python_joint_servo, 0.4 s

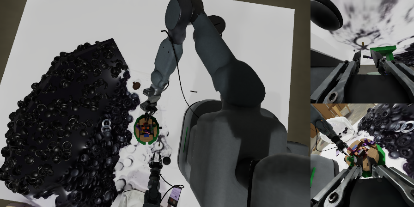R joints 14 36 -113 100 81 19 -18, 302 -86 214, 15 81 -57, 80 -44 -40, 15. L joints 3 -42 115 -86 146 25 3, 195 137 62, 1 -71 -71, 100 0 1, 31. Camera 246 -89 1187, 2 -12 -99, -99 -16 0
right.servo_j([0.247, 0.621, -1.977, 1.751, 1.406, 0.334, -0.312])
right.gripper.move(0.015)
left.servo_j([0.061, -0.728, 2.001, -1.496, 2.542, 0.443, 0.046])
left.gripper.move(0.031)

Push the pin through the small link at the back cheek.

left.servo_j([0.119, -0.744, 1.973, -1.466, 2.542, 0.444, 0.068])
left.gripper.move(0.032)
